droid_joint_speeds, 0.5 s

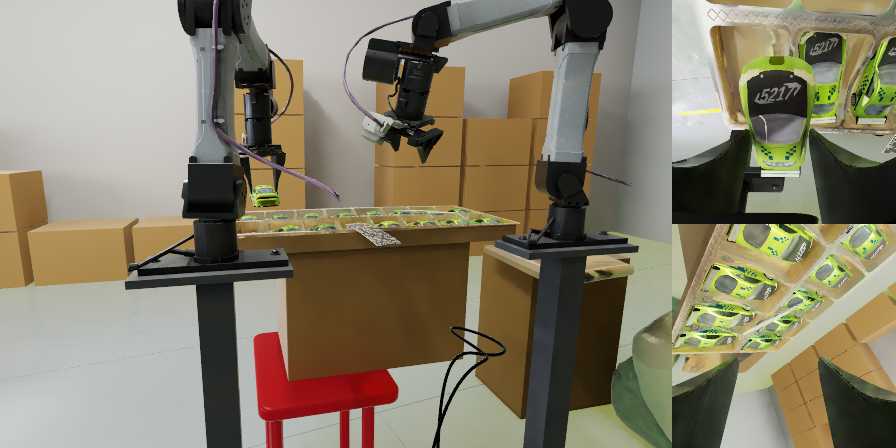R joints 67 88 75 -66 23 -61, 200 -82 171, 43 2 -90, 73 59 36, 68. L joints -15 98 76 -64 0 -19, 279 224 99, 7 -1 -100, 7 -100 2, 50. Camera -625 269 181, 96 -22 -18, -23 -97 0

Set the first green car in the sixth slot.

[0.14, 0.22, 0.13, -0.02, 0.03, -0.18, 0.22, -0.42, 0.06, 0.05, 0.11, -0.10, -0.27, 0.70]
